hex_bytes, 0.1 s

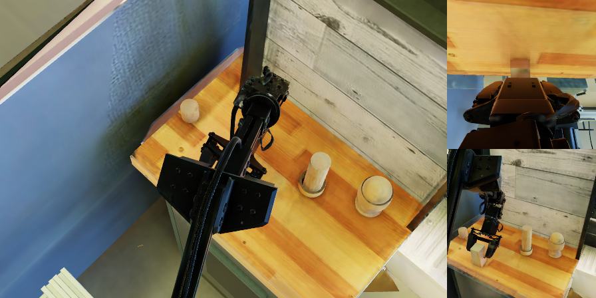R -4 799 321, -44 69 -58, 79 -1 -62, 50. Camera 844, 0 91 42, 100 0 0

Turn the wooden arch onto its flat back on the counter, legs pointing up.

803801804800800800D47
